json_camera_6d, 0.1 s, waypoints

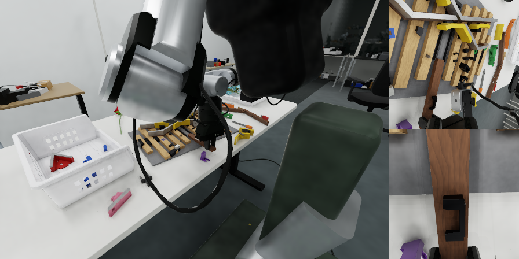R 65 67 737, 4 90 43, 82 -27 51, 24. L -88 -70 691, 39 34 86, 36 -91 19, 21. Camera 447, 0 -88 -48
{"right": {"position": [0.065, 0.067, 0.737], "rotation": [-0.577, -0.327, 0.748, 0.816, -0.275, 0.509], "gripper": 0.024}, "left": {"position": [-0.088, -0.070, 0.691], "rotation": [-0.847, -0.234, 0.476, 0.362, -0.912, 0.195], "gripper": 0.021}}

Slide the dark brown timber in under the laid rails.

{"right": {"position": [0.055, 0.063, 0.752], "rotation": [-0.586, -0.327, 0.741, 0.810, -0.267, 0.523], "gripper": 0.012}, "left": {"position": [-0.088, -0.069, 0.691], "rotation": [-0.847, -0.241, 0.474, 0.369, -0.909, 0.197], "gripper": 0.022}}
